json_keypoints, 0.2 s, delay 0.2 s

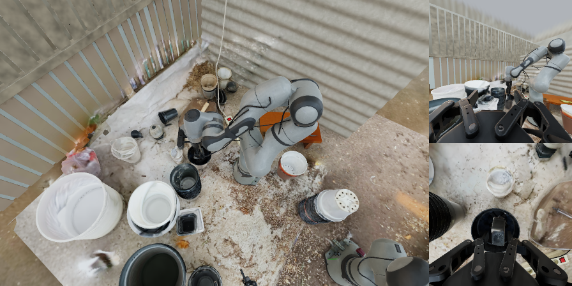R 149 -592 159, 0 0 -100, -68 -73 0, 52. L 435 -70 426, -32 -94 10, -95 32 1, 88. Camera 416 -161 1224, -31 -34 -89, -74 67 0
{"right": {"points": [149.5, -591.6, 278.8, 173.9, -565.3, 158.8, 125.1, -617.7, 158.8]}, "left": {"points": [473.2, 42.9, 413.8, 383.5, -52.7, 426.1, 485.9, -87.6, 425.5]}}

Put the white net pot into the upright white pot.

{"right": {"points": [153.9, -604.2, 322.2, 186.0, -569.8, 202.6, 121.8, -636.2, 201.9]}, "left": {"points": [473.3, 42.8, 413.9, 383.5, -52.7, 426.2, 485.9, -87.7, 425.6]}}
